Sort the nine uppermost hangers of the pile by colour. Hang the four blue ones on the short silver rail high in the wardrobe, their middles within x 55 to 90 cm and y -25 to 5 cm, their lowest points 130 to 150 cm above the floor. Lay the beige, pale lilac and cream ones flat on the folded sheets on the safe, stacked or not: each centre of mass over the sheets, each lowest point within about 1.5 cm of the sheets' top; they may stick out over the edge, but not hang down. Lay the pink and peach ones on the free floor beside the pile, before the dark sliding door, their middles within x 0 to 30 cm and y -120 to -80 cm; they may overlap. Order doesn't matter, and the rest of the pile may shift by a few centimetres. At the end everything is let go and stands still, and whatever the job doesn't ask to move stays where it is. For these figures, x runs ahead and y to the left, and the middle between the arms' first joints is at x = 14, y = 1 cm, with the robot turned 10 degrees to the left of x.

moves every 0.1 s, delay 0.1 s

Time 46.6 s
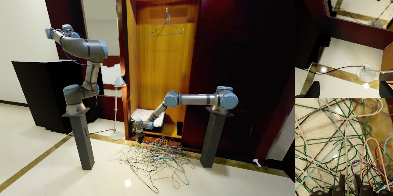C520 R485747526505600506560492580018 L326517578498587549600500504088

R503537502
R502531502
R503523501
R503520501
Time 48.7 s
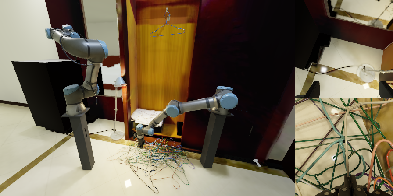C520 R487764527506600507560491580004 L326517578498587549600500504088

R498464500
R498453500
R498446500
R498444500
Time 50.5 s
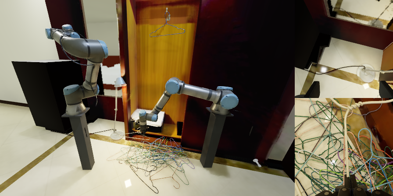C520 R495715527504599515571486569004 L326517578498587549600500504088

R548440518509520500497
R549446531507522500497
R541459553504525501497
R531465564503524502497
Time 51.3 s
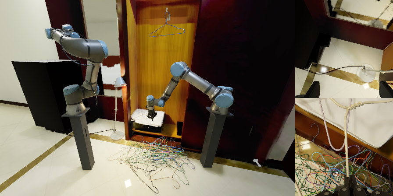C520 R518684561512597523596483521004 L326517578498587549600500504088

R490497579500516506497
R488506577500513505497
R484521558501507504497
R483532539501502503497
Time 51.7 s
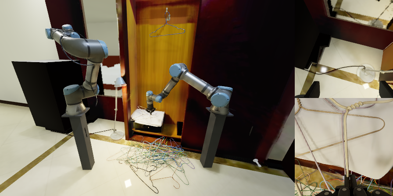C520 R514682590509597522600491501004 L326517578498587549600500504088

R489538515
R497536506
R502530499
R502525499
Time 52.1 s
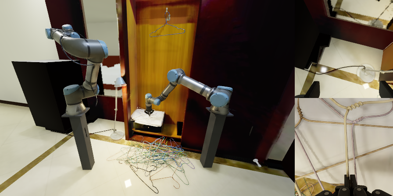C520 R510694597507597523600493501003 L326517578498587549600500504088

R501518499
R501514499
R501508499
R501506499
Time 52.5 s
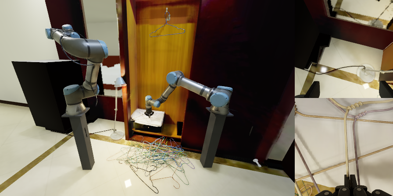C520 R510700597507597523600493501003 L326517578498587549600500504088

R501504499499500500514
R502504499499500500514
R502503499499500500514
R502503499
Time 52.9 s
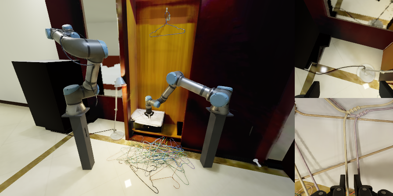C520 R510700597506597523600493501017 L326517578498587549600500504088

R501502499
hold
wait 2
R500491499
R500482498
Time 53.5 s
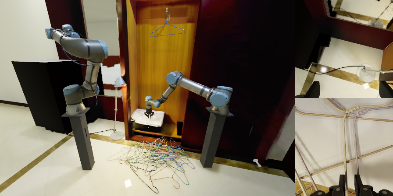C520 R510701596507597522600493501018 L326517578498587549600500504088

R499468497
R497460496
R499456479499492499500
R501457463497484497500
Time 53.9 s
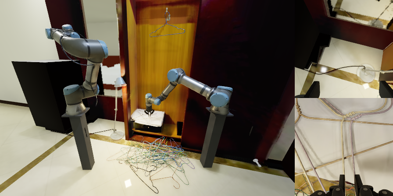C520 R510690595507597522600492502018 L326517578498587549600500504088

R505476444494474496500
R507493437492470495500
R509510432491466495500
R509513433492466495500
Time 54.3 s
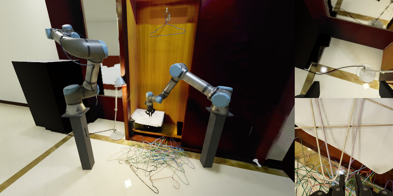C520 R513684575507599516593488534018 L326517578498587549600500504088

R510518433492466496500
R510520433492467496500
R511522433492467496500
R513525433492467496500
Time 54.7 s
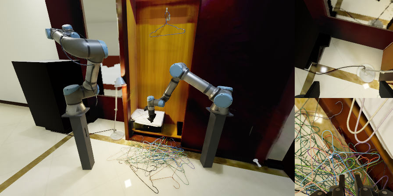C520 R517691550507599508570489571018 L326517578498587549600500504088

R514527433491466497500
R515529433491466497500
R515533434492467497500
R516537435492468497500
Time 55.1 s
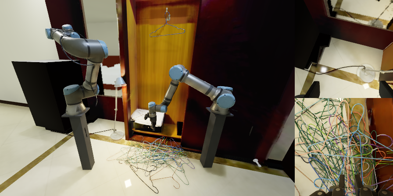C520 R523701526510600501533496594018 L326517578498587549600500504088

R514543448493474498500
R514546459495479499500
R509544479498489500500
R506539490499495500500
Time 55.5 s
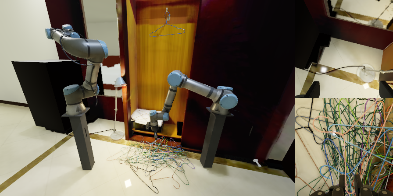C520 R528716508513599497502503600018 L326517578498587549600500504088

R501522499
R500509500
hold
hold
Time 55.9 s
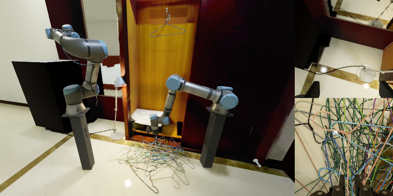C520 R529724506513599496500504600018 L326517578498587549600500504088

R501515500
R503531499
R506550498
R508556497
R507554497
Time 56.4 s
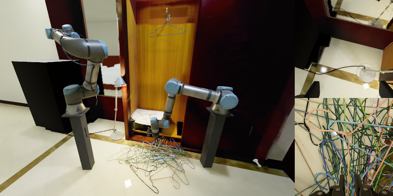C520 R531736506513599496500504600018 L326517578498587549600500504088

R506547498
R505536498
R504530499
R503522499
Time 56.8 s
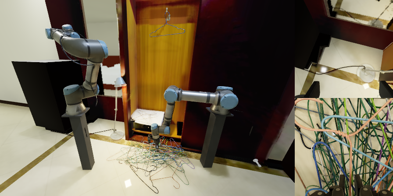C520 R533752505513599496500504600018 L326517578498587549600500504088

R502519499
R502514499
R502512500
R501508500
